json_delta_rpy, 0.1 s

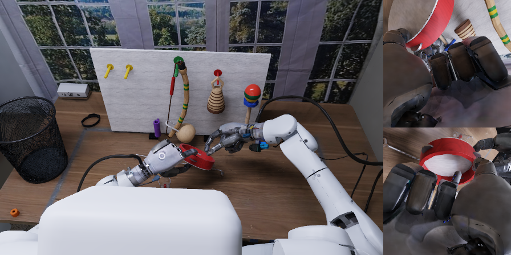R 505 -93 184, -46 71 -53, -83 -14 54, 30, tips -45 -148 227, -41 -186 226, -17 -149 123, 4 -150 118, 19 -160 112. L 489 -35 161, 60 -51 -62, 48 -38 79, 30, tips -68 140 224, -70 183 225, -34 144 125, -13 145 122, 3 153 114. Camera -144 -37 954, 71 0 -71, 0 -100 0

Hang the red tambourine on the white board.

{"right": {"position": {"x": -0.3, "y": 0.4, "z": -0.3}, "rotation": {"roll": 0.0, "pitch": 0.1, "yaw": 0.2}, "grip": 0.35}, "left": {"position": {"x": -0.8, "y": 13.6, "z": 13.9}, "rotation": {"roll": 0.1, "pitch": 2.4, "yaw": 1.3}, "grip": 0.00}}
